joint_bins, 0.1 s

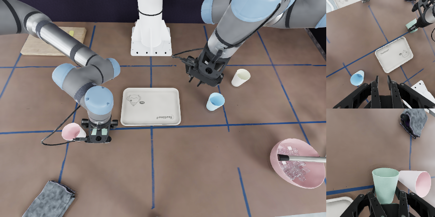R joints 43 -42 70 -98 106 48, 603 -250 39, -1 -33 -94, 3 -94 33, 63. L joints -49 -131 -104 -73 -130 -24, 499 166 256, -8 -12 -99, -50 -85 14, 32. Camera 807 3 704, -40 7 -91, 6 100 5

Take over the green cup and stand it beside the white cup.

131 120 142 133 131 123 66 127 124 128 133 127 129 91
